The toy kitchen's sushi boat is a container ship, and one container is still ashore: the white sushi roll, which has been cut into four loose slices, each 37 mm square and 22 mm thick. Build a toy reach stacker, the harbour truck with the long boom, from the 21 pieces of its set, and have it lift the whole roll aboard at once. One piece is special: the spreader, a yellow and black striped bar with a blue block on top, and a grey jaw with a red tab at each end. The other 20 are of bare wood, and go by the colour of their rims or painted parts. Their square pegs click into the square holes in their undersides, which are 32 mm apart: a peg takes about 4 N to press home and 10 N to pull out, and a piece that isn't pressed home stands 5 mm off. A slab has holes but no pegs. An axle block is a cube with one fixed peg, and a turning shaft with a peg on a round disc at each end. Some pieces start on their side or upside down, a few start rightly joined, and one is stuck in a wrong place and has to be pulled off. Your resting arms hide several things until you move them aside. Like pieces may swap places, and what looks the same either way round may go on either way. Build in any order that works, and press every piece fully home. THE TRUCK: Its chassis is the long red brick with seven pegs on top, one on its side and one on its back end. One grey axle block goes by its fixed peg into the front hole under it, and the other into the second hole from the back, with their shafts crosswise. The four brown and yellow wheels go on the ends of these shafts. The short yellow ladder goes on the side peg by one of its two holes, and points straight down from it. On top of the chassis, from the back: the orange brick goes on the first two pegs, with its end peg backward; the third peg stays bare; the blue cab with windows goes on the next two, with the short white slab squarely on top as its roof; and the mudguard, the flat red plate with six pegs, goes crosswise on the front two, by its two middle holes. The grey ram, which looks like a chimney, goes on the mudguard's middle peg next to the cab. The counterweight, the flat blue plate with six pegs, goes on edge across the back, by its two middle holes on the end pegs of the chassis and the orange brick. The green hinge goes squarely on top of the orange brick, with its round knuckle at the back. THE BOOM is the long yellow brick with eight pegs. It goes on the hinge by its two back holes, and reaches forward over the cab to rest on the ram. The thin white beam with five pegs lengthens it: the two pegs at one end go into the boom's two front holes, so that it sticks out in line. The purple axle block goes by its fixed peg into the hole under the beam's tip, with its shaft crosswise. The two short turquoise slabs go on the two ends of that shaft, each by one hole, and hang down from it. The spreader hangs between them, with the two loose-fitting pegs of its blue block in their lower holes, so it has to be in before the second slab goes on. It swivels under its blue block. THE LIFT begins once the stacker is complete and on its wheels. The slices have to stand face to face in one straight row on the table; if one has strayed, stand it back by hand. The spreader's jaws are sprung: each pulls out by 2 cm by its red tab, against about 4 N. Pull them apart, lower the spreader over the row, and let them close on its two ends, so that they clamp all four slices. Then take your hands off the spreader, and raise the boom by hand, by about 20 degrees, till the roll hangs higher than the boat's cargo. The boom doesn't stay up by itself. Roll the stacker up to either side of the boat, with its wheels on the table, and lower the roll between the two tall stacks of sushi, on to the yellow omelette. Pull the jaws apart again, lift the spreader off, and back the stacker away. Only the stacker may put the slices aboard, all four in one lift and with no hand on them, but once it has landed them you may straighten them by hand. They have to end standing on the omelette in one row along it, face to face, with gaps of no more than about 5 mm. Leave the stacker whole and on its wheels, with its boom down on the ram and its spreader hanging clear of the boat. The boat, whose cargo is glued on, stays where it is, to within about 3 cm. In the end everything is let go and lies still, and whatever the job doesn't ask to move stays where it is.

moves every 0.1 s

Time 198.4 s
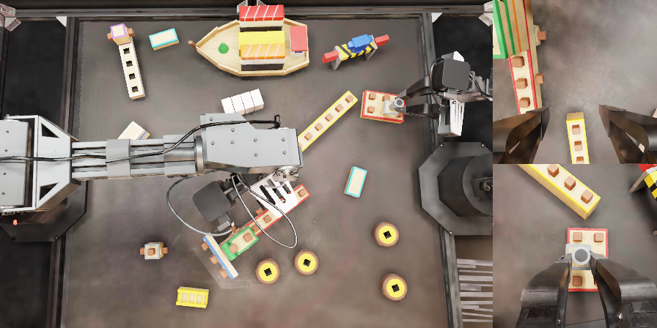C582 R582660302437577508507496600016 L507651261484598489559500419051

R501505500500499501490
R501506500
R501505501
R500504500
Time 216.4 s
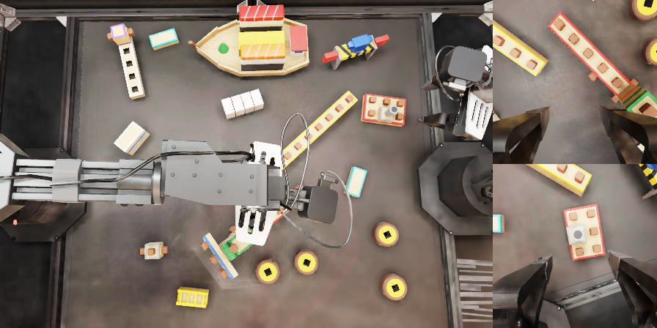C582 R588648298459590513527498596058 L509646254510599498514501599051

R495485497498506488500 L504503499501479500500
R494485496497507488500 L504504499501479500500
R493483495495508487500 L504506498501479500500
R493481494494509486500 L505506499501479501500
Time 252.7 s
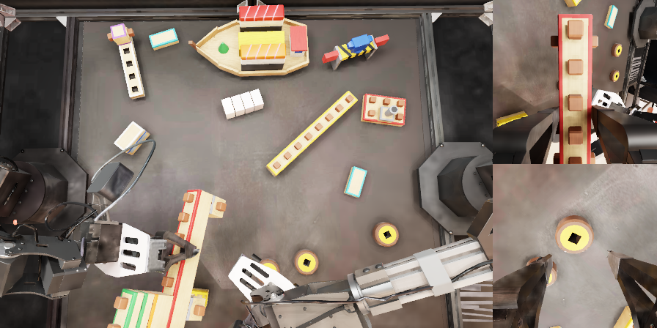C582 R515665213500600499418500557058 L481627233566575500425566498031

R502502499
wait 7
R497502495
R494505490
R489509484
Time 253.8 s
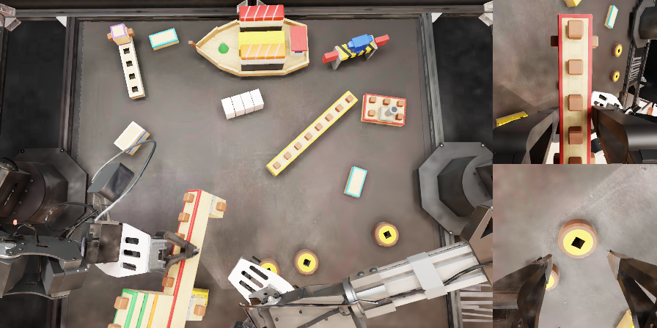C582 R515667212502600500417502556058 L482627233566575500425566498031

R487511480
R490514486
R493515493
R495513498
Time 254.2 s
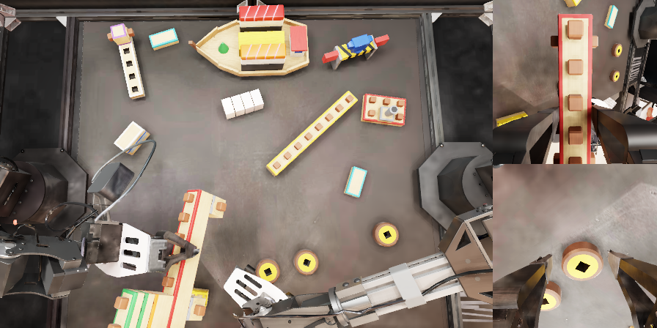C582 R513673207502600500417502556058 L482627233566575500425566498031

R496512501
R500511504
R503510508
R504506510
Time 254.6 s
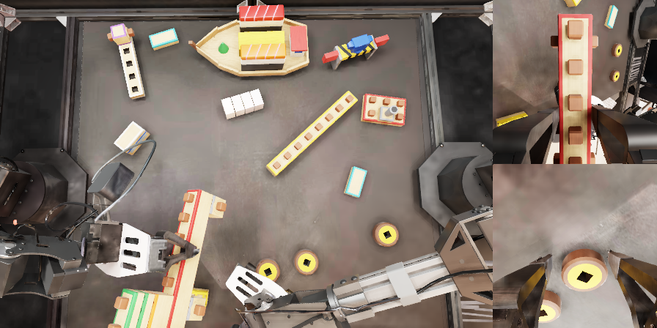C582 R514678208502600500417502556058 L482627233566575500425566498031

R503501511
R501497510
R500495511
R501496513
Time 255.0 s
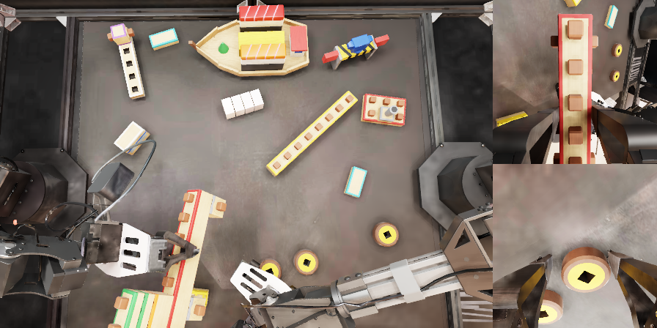C582 R516679209501600500417501555058 L482627233566575500425566498031

R500496513
R499496512
R499496512
R498495510
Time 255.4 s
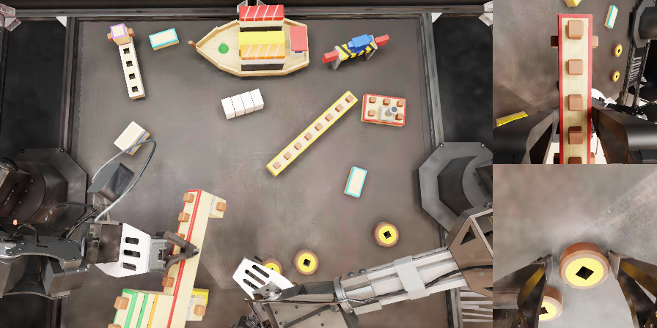C582 R517679210501600500417501555058 L482627233566575500425566498031

R497496509
R497496508
R497496507
R497496507
R497496508
R496495508
R497495507
R496495507
R496495507
R496495508
R496495507
R496495507
R496495507
R496495507
R496495507
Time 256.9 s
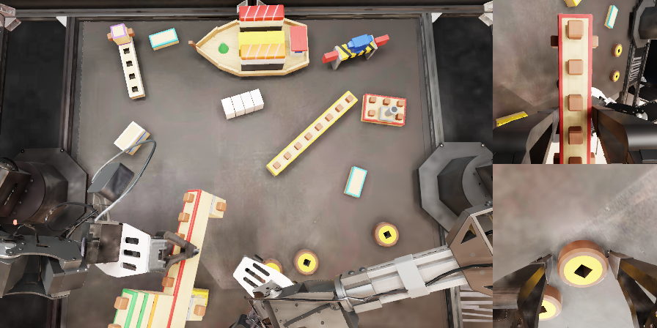C582 R517679211501600500417501556058 L482627233566575500425566498031

R497496506
R498496503
R499496500
R499496499
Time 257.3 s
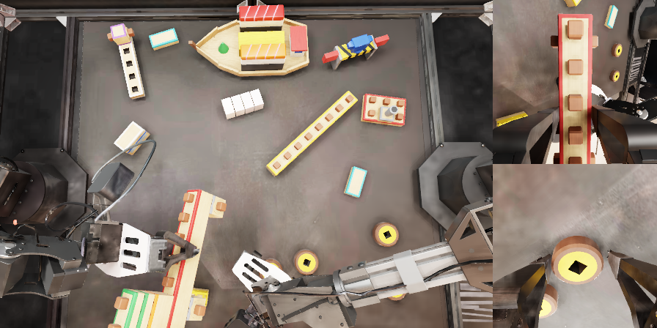C582 R517679213502600500418502557058 L482627233566575500425566498031

R499497499
R499497499
R499497499
R498497499
R499498499
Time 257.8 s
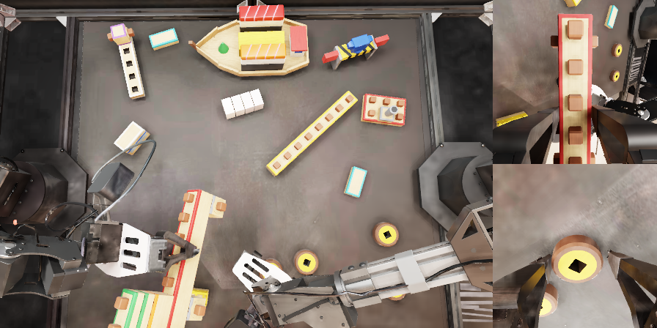C582 R517678213501600499418501557058 L482627233566575500425566498031

R499498499
R499498499
R499499499500500501460
R499498499500500501460
R499499499500500500460
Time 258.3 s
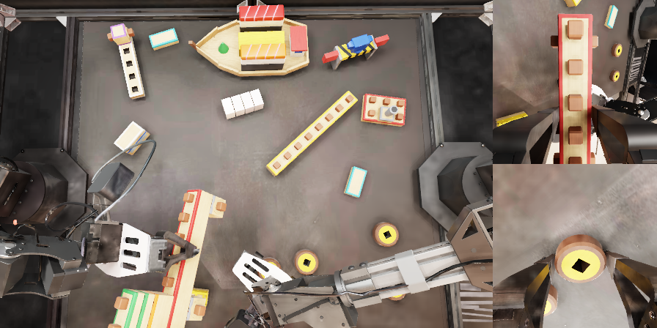C582 R517678213501600500418501557051 L482627233566575500425566498031

R499498499500500500460
R499499499500500500460
R498499498
R498499498
R498499498
R498499498
R498499498
R498499498
R498490498
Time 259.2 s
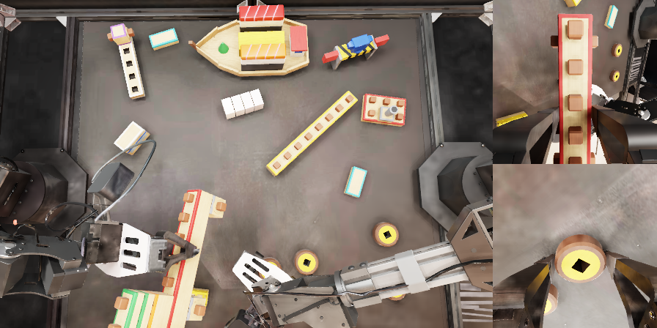C582 R517678213502600500418502557051 L482627233566575500425566498031

R498482498
R497470503499502505490
R496461507498505510490
R495458515497509514490
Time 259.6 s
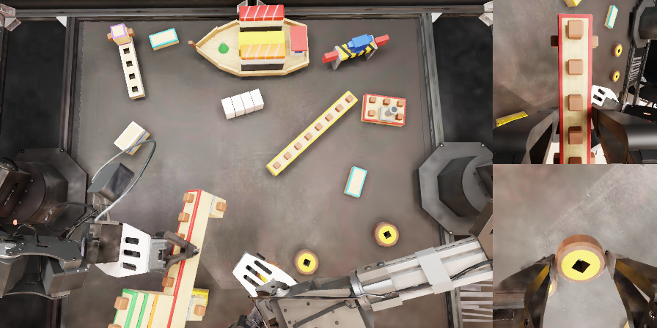C582 R515667214494600498420497559051 L482627233566575500425566498031

R494461522497512516490
R493466526496514517490
R493469526496514517490
R494472525496513516490
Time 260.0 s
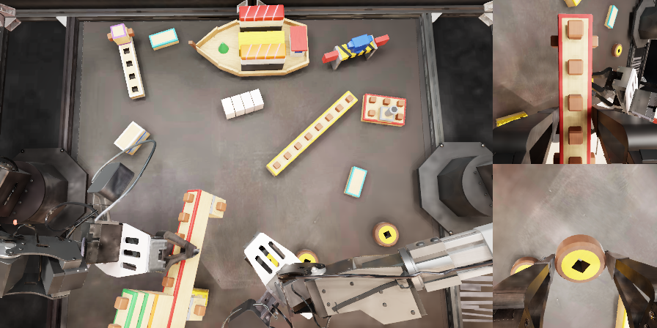C582 R513654222473596495432485572051 L482627233566575500425566498031

R495473524496513516490
R494474524495514516490
R494474524494513516490
R494475524493513516490
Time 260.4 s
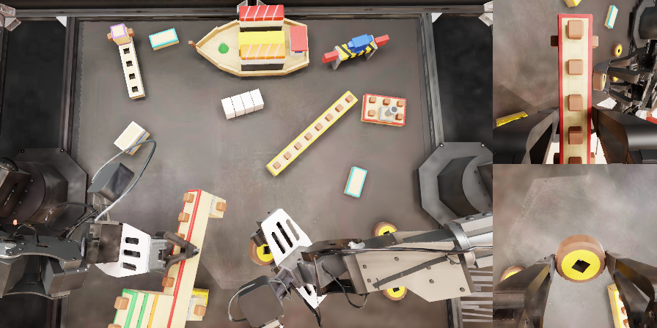C582 R510643230454588494449479583051 L482627233566575500425566498031

R494475524493512516490
R494475525493512516490
R493475525493512516490
R491473528493512516490
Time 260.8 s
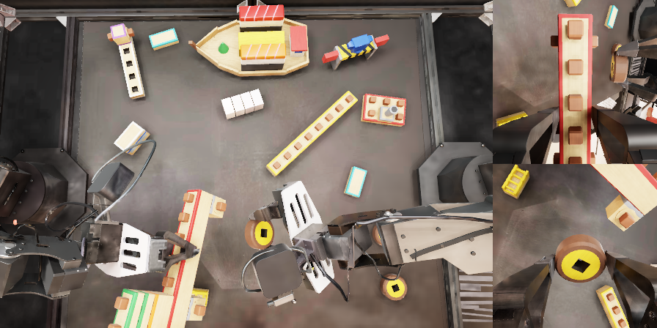C582 R507632238435576494466479592051 L482627233566575500425566498031

R490473529493512516490
R487484525494510512490
R486497519496507507490
R486506513498504503490
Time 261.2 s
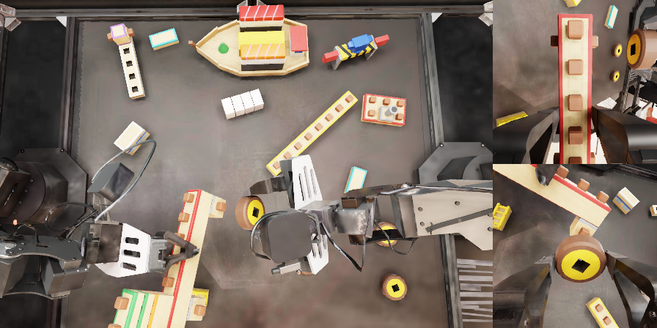C582 R503624246424565497480481596051 L482627233566575500425566498031

R489509508499503501490
R490513505
R491514502
R491514500
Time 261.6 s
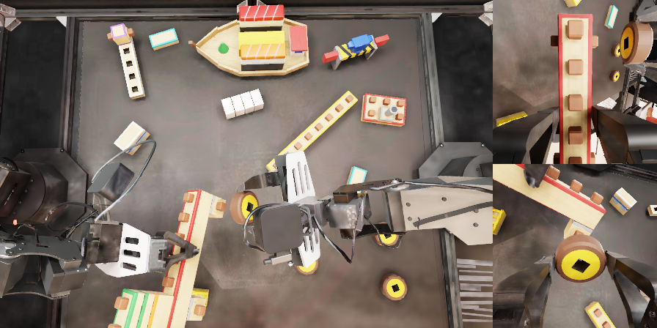C582 R501626248424565498481482597051 L482627233566575500425566498031

R491514501
R490514501
R490513501
R492511501
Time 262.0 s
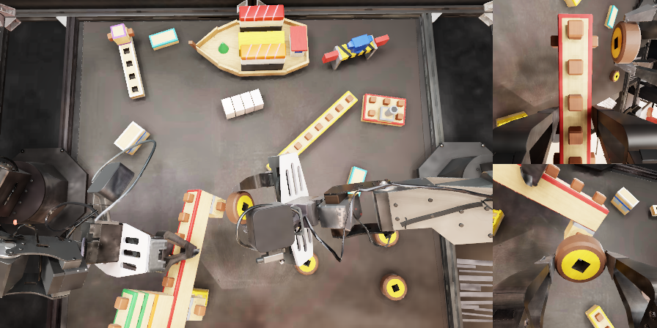C582 R499628247424565498481482597051 L482627233566575500425566498031

R495508501
R496507501
R496506501
R496506501
R496506501
R496506501
R496507500
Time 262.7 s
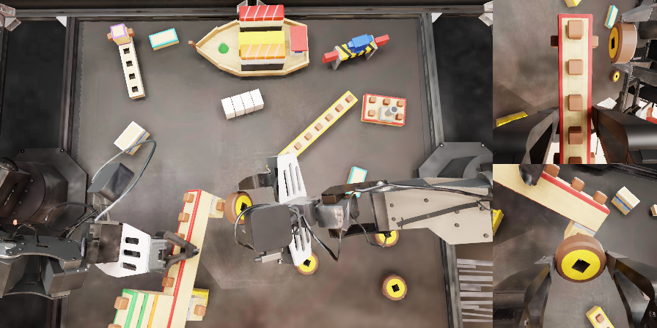C582 R499629247424565498481482597051 L482627233566575500425566498031

R497505500
R498503501
R498502501
R498502501
R499502500
R499503500
R499503500
R499503500
R499503500
R499503500
R499502500
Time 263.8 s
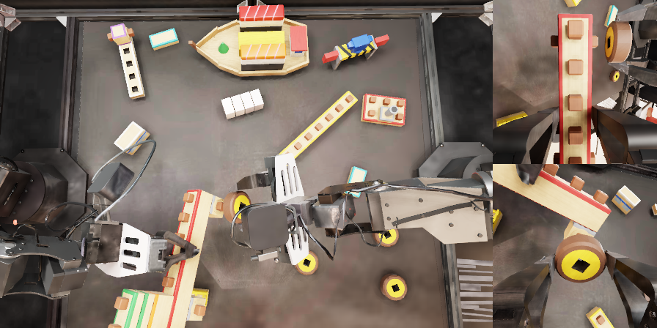C582 R498630248424565498482482597051 L482627233566575500425566498031

hold
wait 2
R498499500
R497500501501499501490
R497501501
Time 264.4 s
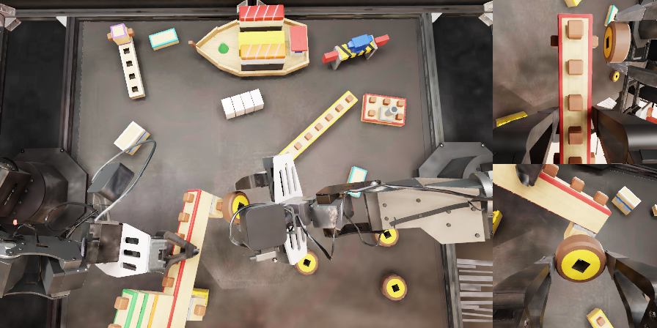C582 R498630248424565498482482597051 L482627233566575500425566498031

R496500500
R497502500
R496501500502498500490
R496500500
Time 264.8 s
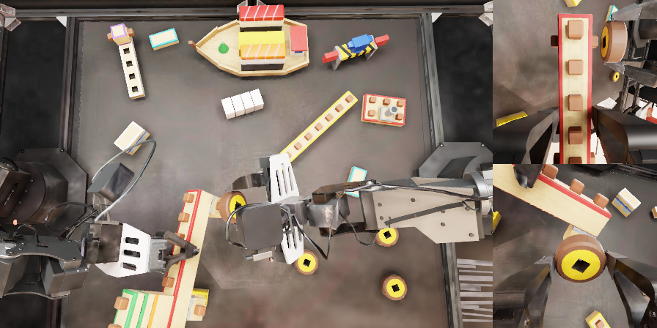C582 R496630248424565498481481596051 L482627233566575500425566498031

R496501501
R498500500
hold
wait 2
R499500500502498501490
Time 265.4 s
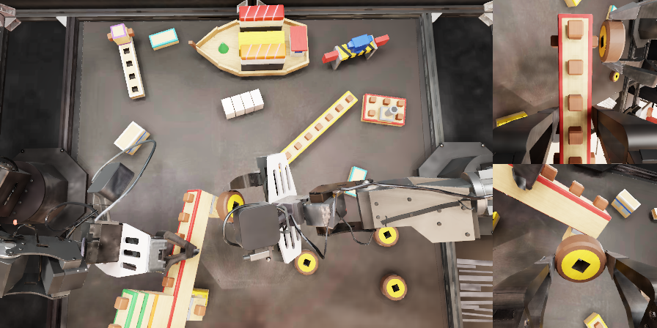C582 R496630248424565498480480596051 L482627233566575500425566498031

R498501500504497502490
R498502500503498501490
R499504500
R500505499
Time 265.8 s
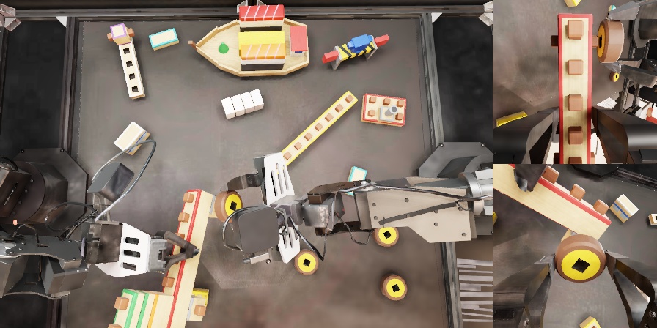C582 R495631248423564498479477595051 L482627233566575500425566498031

R500503499
R499502499
R499503499
R498502499
